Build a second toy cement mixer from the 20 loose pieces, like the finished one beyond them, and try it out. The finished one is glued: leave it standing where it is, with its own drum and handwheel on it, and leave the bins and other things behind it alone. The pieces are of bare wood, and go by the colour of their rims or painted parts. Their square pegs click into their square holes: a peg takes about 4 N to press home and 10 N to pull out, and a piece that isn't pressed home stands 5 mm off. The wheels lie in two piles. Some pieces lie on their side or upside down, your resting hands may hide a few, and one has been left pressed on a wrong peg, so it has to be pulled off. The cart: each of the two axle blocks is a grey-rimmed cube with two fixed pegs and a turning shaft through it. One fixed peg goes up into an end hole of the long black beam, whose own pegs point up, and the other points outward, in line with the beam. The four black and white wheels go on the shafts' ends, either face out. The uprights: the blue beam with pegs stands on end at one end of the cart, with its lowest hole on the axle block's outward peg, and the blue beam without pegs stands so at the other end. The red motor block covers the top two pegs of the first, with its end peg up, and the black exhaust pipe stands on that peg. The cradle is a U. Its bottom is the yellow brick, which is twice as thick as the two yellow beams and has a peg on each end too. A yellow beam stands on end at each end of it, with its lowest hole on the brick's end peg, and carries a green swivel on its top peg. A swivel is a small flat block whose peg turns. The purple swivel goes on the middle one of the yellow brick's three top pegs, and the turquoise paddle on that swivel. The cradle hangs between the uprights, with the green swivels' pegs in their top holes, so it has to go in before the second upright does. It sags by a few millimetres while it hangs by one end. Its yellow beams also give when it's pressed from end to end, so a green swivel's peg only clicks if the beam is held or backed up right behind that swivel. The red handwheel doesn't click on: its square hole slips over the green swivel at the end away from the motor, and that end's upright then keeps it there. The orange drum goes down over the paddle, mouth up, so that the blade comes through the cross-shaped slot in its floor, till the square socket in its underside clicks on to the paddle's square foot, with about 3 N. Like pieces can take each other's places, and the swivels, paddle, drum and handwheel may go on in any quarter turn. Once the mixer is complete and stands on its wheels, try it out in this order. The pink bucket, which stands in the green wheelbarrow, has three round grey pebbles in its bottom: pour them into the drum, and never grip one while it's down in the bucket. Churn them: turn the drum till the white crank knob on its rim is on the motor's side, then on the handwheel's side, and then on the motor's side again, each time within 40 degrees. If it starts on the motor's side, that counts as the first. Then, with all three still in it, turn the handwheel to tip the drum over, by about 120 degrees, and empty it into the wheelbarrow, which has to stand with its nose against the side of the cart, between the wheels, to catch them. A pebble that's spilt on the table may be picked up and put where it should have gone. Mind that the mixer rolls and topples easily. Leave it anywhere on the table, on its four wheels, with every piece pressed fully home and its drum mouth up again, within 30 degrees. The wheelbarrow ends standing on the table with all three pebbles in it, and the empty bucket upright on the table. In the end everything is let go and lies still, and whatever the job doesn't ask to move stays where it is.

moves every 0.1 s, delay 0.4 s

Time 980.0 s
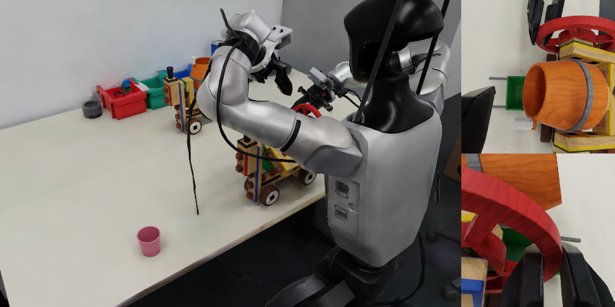C535 R533615458420539455442470576010e614580465 L524589442549578539566497425074e497565383

R502507501478501485491
R503506501482501487491
R502504501485501489491
R502503501487500491491
